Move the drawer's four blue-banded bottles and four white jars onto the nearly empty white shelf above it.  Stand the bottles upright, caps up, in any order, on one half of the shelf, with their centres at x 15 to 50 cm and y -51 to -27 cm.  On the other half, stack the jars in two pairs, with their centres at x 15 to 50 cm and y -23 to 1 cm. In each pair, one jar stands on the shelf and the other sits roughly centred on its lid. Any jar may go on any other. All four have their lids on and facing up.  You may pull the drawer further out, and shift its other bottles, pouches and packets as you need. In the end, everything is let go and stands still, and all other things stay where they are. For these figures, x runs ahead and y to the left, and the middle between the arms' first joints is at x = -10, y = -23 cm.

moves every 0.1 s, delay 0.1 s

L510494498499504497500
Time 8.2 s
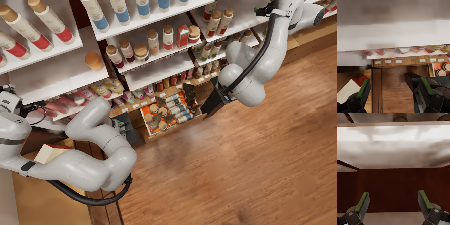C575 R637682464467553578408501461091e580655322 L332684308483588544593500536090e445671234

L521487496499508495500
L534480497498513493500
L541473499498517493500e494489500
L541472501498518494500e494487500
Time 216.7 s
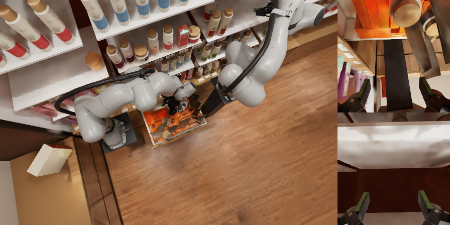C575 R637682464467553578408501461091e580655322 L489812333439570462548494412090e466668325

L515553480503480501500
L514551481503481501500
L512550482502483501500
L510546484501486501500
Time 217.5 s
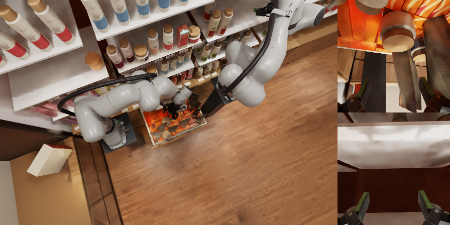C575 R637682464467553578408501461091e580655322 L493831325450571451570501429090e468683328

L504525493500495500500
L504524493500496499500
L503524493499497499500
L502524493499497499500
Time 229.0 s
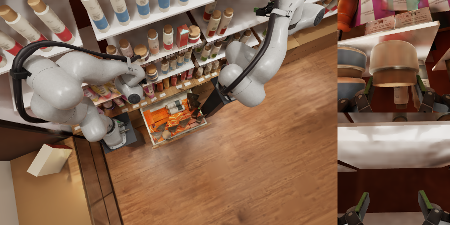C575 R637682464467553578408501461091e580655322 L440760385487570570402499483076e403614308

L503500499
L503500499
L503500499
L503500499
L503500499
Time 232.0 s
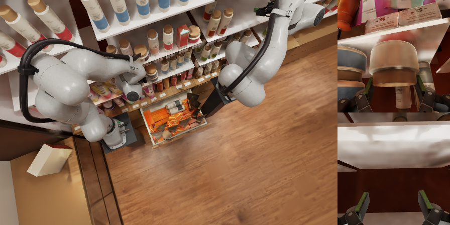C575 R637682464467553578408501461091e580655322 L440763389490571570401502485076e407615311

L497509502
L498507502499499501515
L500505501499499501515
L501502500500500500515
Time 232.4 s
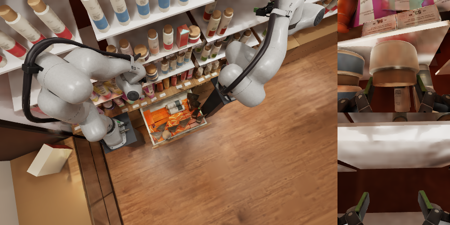C575 R637682464467553578408501461091e580655322 L439765389489571569401501484077e409616313

L502500499500500500511
L500500497
L499500496
L498500496
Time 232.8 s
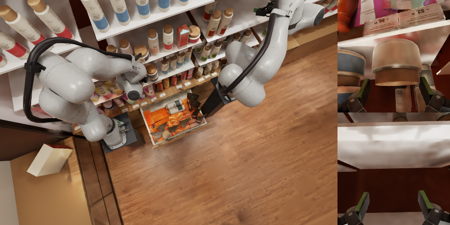C575 R637682464467553578408501461091e580655322 L440765390489571569401501484090e410616313

L498500497
L497500497
L497500497
L497500497
L498500497
L499499498
hold
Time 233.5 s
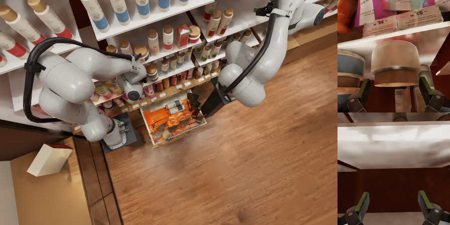C575 R637682464467553578408501461091e580655322 L440766389489572569401500484090e410616313

hold
hold
hold
hold
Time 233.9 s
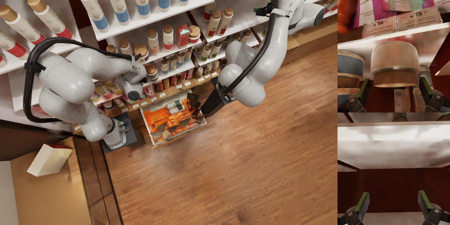C575 R637682464467553578408501461091e580655322 L439766389489572569401500483090e410616313

hold
hold
hold
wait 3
L501493495
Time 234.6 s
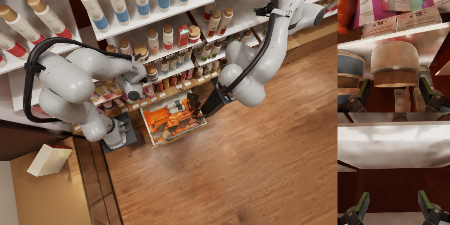C575 R637682464467553578408501461091e580655322 L440766389489572569401500484090e409616313

L502489490
L502484485
L503480482
L503478481
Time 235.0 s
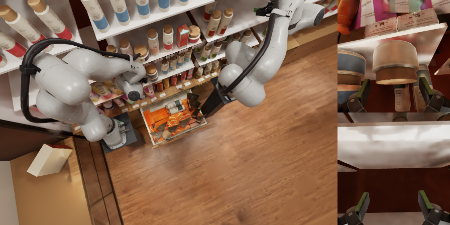C575 R637682464467553578408501461091e580655322 L440763387488572568401500483090e406615311

L504478480
L509482480500498501500
L514486480499497502500
L525495480497495505500
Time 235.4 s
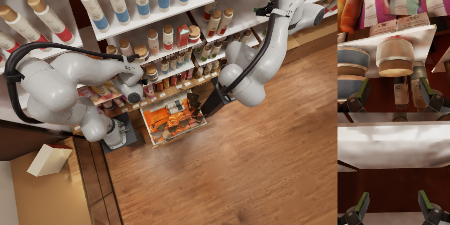C575 R637682464467553578408501461091e580655322 L442758381487573567402499482090e399614305

L534504480495493507500
L532508486496494506500
L535513485495494506500
L534520483493493507500
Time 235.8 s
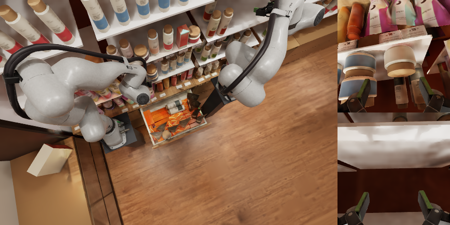C575 R637682464467553578408501461091e580655322 L449756373480576561403494476090e400613303

L528521487493494507500
L525521481494495506500
L520520473494495505500
L517519466493495505500
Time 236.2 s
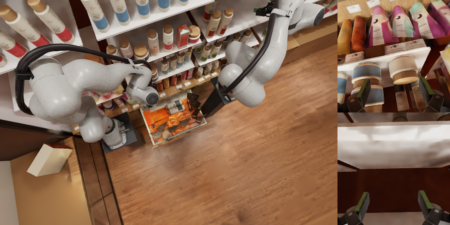C575 R637682464467553578408501461091e580655322 L455759365473580553405488471090e406614303

L518519462493495505500
L519520461493494505500
L521521461493494505500
L518520473495495504500
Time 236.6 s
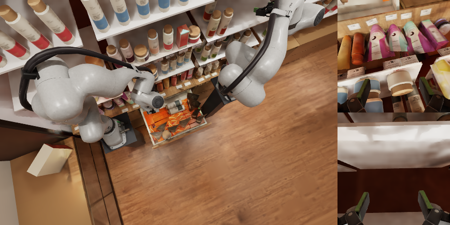C575 R637682464467553578408501461091e580655322 L458762352468584543407482467090e409614302

L519523474496496504500
L520526473496495505500
L522529467495494505500
L520526475496496505500
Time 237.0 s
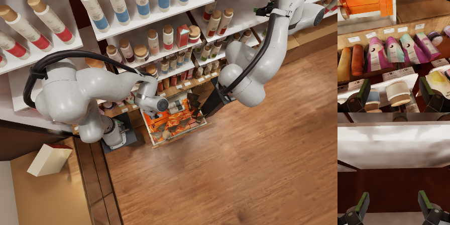C575 R637682464467553578408501461091e580655322 L462766342465586536409478464090e414616302

L521528474497496505500
L521531473498496505500
L523534468498495505500
L520530474499496505500
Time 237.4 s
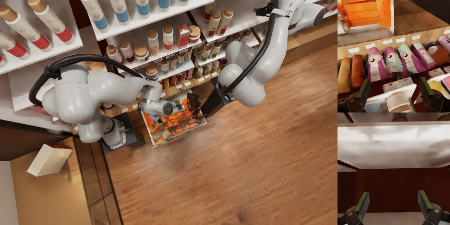C575 R637682464467553578408501461091e580655322 L466771333462587530411474462090e422618301

L521533473500496504500
L522535472502495504500
L523539468502495503500
L520535474502496503500
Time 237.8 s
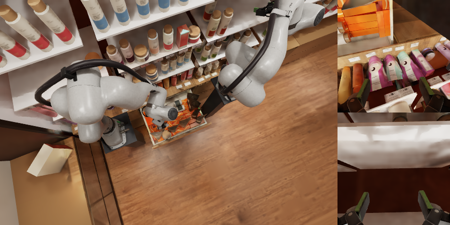C575 R637682464467553578408501461091e580655322 L470776324459587527412471461090e430621301

L520538473503496503500
L521540472504496503500
L523543468505496502500
L519538473505497502500
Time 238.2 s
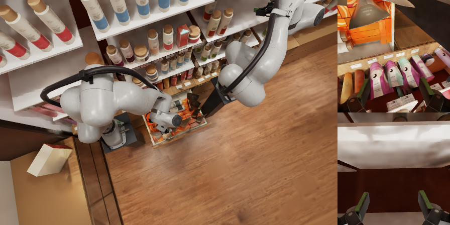C575 R637682464467553578408501461091e580655322 L475783316458587528413471460090e438626300

L519541472506497502500
L519542472508498501500
L521545470509498501500
L518540476508499501500
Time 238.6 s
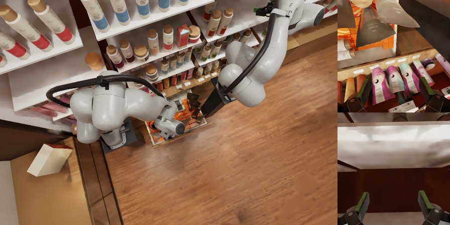C575 R637682464467553578408501461091e580655322 L479790307458586530414472458090e447632297

L519543477510500500500
L519546478512501500500
L521549477514502499500
L518544482512502499500
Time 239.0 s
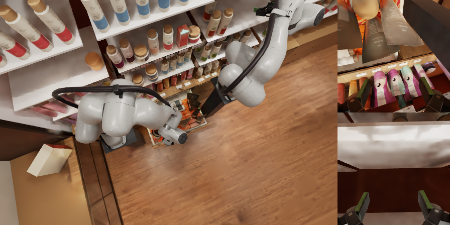C575 R637682464467553578408501461091e580655322 L484797299458584535413475457090e454639292

L517549483514502498500
L517553486516502498500
L519557488518502497500
L516551492515502497500
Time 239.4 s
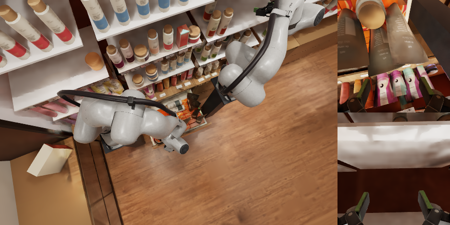C575 R637682464467553578408501461091e580655322 L487805292460580544412480457090e461648285

L515556496516503497500
L514560501518503496500
L514563503519503496500
L512556504517503496500
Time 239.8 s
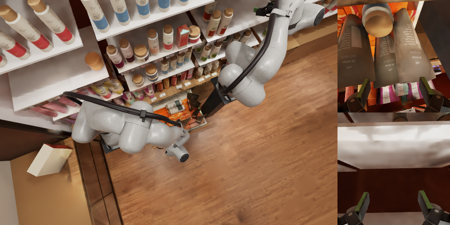C575 R637682464467553578408501461091e580655322 L491816288462575554411486457090e466660277

L510555506515503496500
L509551509514503496500
L508546511513502495500
L506543511512502495500
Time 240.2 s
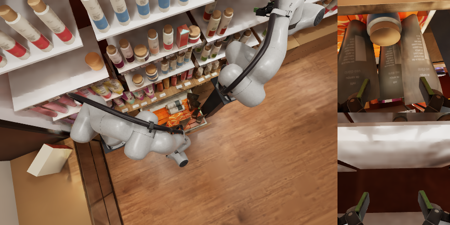C575 R637682464467553578408501461091e580655322 L493826287464569562410492457090e469672270

L505538511510502496500
L503534511509502497500
L502531511507502497500
L501530512506502497500
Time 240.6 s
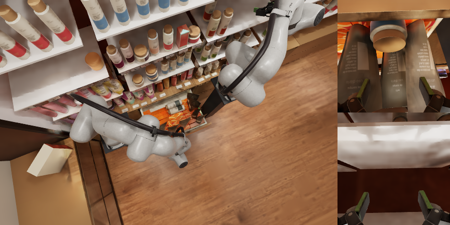C575 R637682464467553578408501461091e580655322 L494832288465567566410495457090e470679268

L500529512506502497500
L499529512506502497500
L498529511506502497500
L498527511506502497500
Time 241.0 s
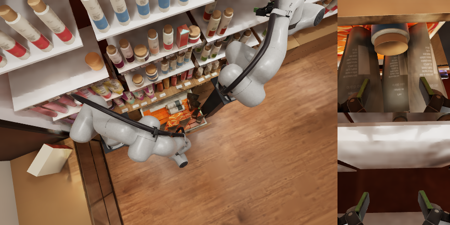C575 R637682464467553578408501461091e580655322 L494834288465566566410495457090e471682267

L498524510506502497500
L499522510505502497500
L499520510505502497500
L499519510505502497500
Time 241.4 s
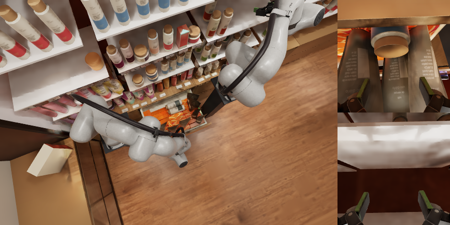C575 R637682464467553578408501461091e580655322 L494836289465566566410496457090e471684267

L498519510505502497500
L496519508505502497500
L495516505503501499500
L496511502
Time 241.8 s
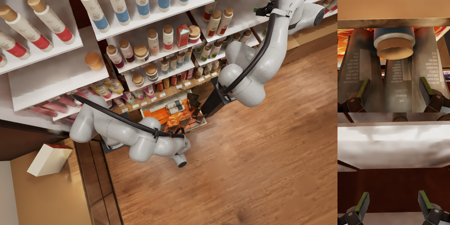C575 R637682464467553578408501461091e580655322 L494839291467564569409499458090e471687267

L499505501
hold
L502496500
L501496500
